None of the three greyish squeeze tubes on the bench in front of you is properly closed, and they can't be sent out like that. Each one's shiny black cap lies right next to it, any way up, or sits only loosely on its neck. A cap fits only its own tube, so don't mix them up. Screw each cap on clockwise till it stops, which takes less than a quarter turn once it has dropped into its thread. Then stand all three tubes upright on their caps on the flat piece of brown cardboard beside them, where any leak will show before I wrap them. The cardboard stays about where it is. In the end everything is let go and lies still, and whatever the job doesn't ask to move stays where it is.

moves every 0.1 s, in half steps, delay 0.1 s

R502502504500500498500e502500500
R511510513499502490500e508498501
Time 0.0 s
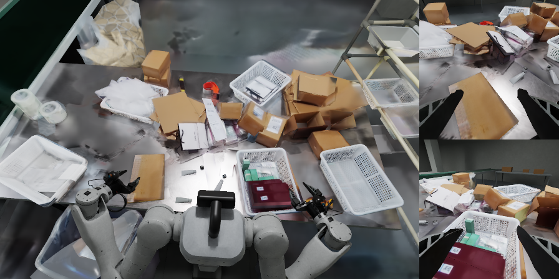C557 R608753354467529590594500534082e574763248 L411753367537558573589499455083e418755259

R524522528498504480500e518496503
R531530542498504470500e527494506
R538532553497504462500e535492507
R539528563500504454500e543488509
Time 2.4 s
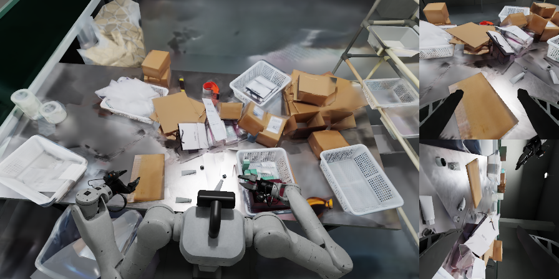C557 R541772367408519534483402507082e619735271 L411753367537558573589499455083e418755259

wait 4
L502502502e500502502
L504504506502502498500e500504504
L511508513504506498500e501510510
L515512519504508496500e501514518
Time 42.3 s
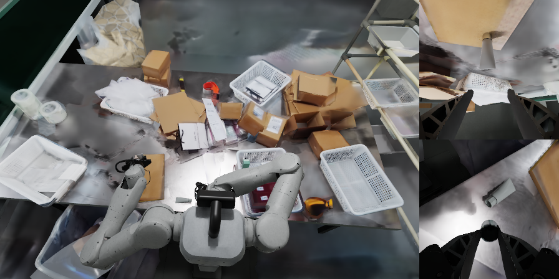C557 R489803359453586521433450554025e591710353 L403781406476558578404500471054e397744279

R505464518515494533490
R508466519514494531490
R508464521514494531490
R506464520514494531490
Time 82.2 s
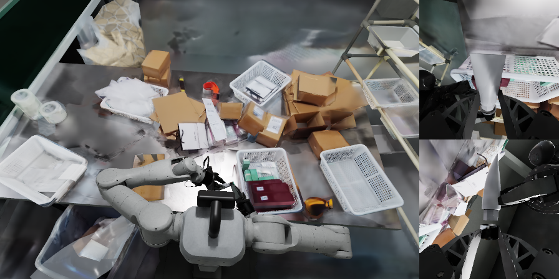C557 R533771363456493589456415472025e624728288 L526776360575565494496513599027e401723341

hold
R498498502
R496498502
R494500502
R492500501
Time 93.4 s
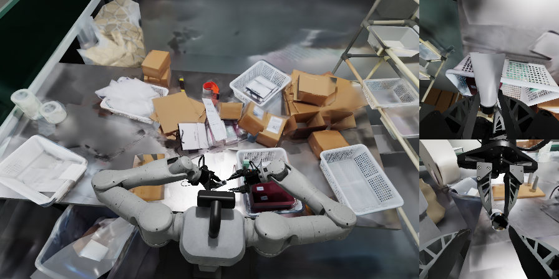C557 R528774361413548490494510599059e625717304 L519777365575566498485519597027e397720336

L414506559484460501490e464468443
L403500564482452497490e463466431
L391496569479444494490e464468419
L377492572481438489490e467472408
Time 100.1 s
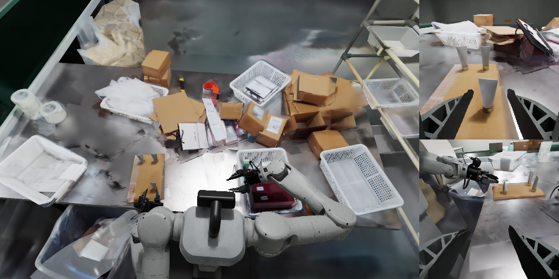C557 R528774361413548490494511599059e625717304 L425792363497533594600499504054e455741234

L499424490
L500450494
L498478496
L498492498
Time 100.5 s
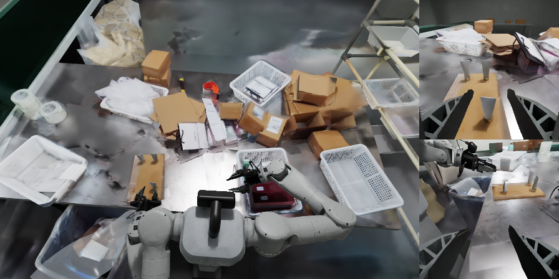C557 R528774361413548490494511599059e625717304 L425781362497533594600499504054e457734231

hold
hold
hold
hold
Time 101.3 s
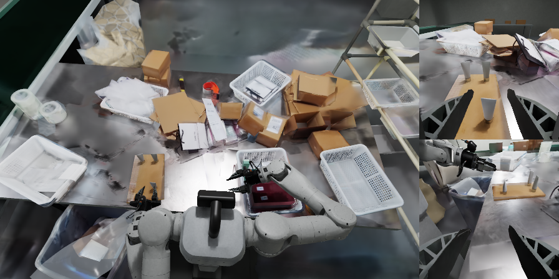C557 R528774361413548490494511599059e625717304 L425781362497532595600500504054e457734230

hold
hold
hold
hold
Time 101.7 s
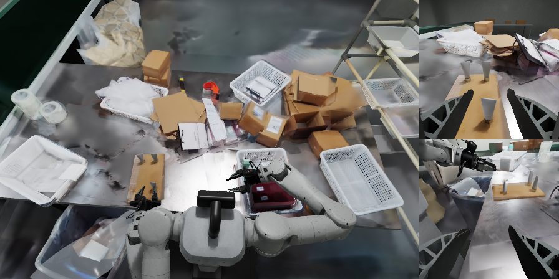C557 R528774361413548490494511599059e625717304 L425781362497532595600500504054e457734230

done
